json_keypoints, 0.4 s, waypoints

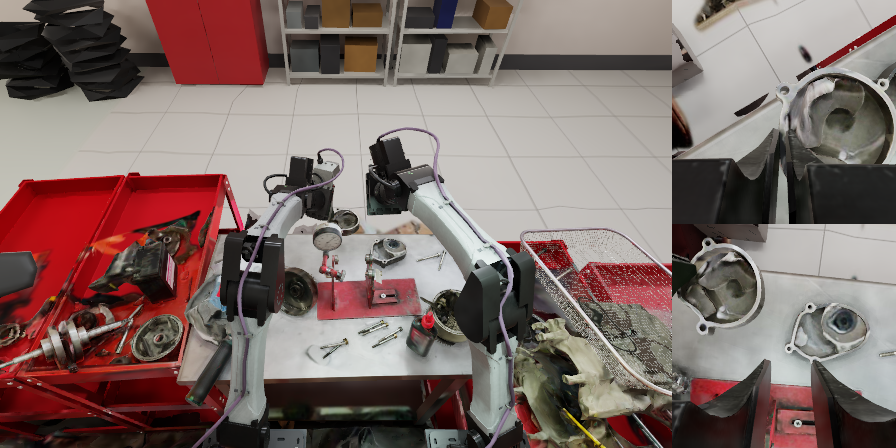R 495 -43 207, 66 10 -75, 9 -99 -5, 28. L 565 80 116, 58 -49 -64, -51 -84 18, 5. Camera -93 64 829, 65 0 -76, 0 -100 0
{"right": {"points": [416.2, -54.7, 296.9, 492.7, -19.5, 208.2, 497.2, -66.9, 206.0]}, "left": {"points": [495.0, 139.5, 193.3, 558.9, 69.7, 118.4, 571.5, 90.5, 113.9]}}

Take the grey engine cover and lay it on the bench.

{"right": {"points": [325.6, -141.2, 340.1, 390.8, -97.3, 246.3, 399.7, -144.8, 242.7]}, "left": {"points": [476.4, 158.0, 154.8, 530.9, 80.1, 80.9, 543.9, 94.9, 77.6]}}
